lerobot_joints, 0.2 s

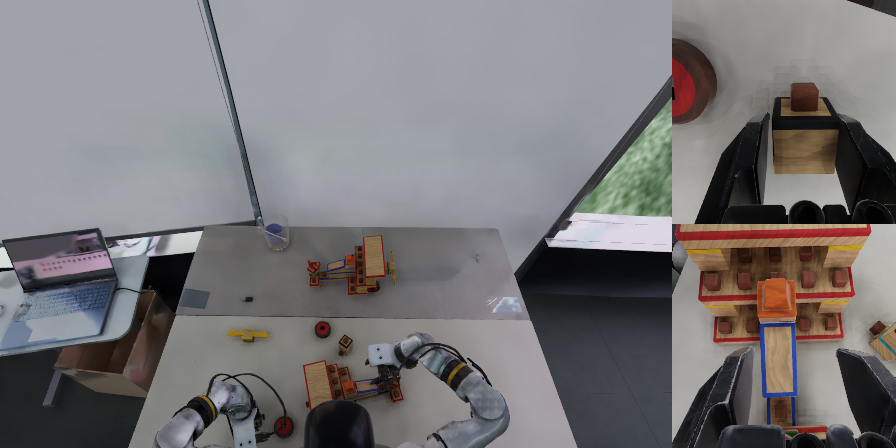R joints -89 -83 91 -13 57 4 59, 236 -89 137, -11 64 -76, 99 16 0, 45. L joints -100 97 -124 -21 27 -44 -42, 141 232 38, -12 -4 -99, -23 97 -1, 31. Camera -67 -1 1086, 65 -1 -76, -3 -100 -2
{"right_j1.pos": -89.4, "right_j2.pos": -82.7, "right_j3.pos": 90.7, "right_j4.pos": -12.9, "right_j5.pos": 57.0, "right_j6.pos": 4.0, "right_j7.pos": 59.2, "right_grip.pos": 55, "left_j1.pos": -99.7, "left_j2.pos": 96.8, "left_j3.pos": -123.8, "left_j4.pos": -21.1, "left_j5.pos": 26.8, "left_j6.pos": -44.1, "left_j7.pos": -42.4, "left_grip.pos": 39}

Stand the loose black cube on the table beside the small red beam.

{"right_j1.pos": -89.4, "right_j2.pos": -82.7, "right_j3.pos": 90.7, "right_j4.pos": -12.9, "right_j5.pos": 57.0, "right_j6.pos": 4.0, "right_j7.pos": 59.2, "right_grip.pos": 56, "left_j1.pos": -110.2, "left_j2.pos": 98.4, "left_j3.pos": -120.3, "left_j4.pos": -18.4, "left_j5.pos": 0.1, "left_j6.pos": -50.0, "left_j7.pos": -58.8, "left_grip.pos": 0}
